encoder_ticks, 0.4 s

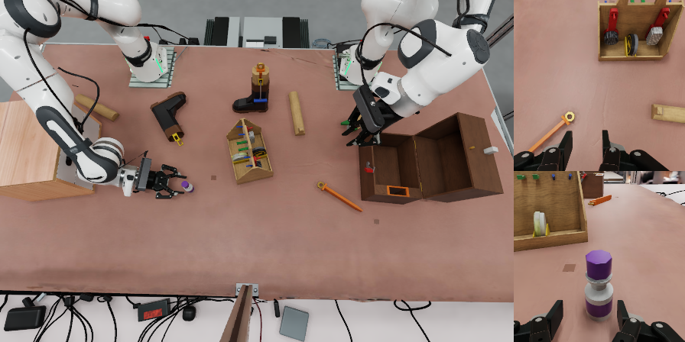R joints -22 50 29 -107 62 132 -143, 593 -277 31, 3 90 -44, 100 -4 -1, 63. L joints -27 -8 11 -133 -24 134 75, 498 322 285, 9 -36 -93, -97 -24 0, 36. Camera 836 32 936, -32 -1 -95, -2 100 0
1796,2622,2383,835,2754,3550,426,63,1741,1956,2176,538,1780,3569,2901,36

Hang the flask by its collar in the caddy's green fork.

1813,2669,2390,877,2762,3561,415,64,1741,1957,2176,539,1780,3569,2901,36
